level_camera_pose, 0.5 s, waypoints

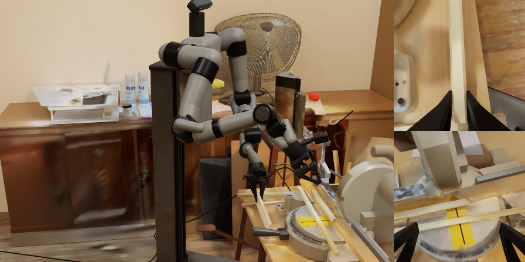R 375 638 1345, 67 74 -7, -11 0 -99, 89. L 230 833 1544, 5 83 -56, -100 5 -3, 15. Base. Camera 879, 0 34 94, 100 0 0
R594659586567574493489500401089 L557708636505583444400505497015 B500500500

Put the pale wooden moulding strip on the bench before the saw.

R594659586567574492488500401089 L557712636506583444400506498002
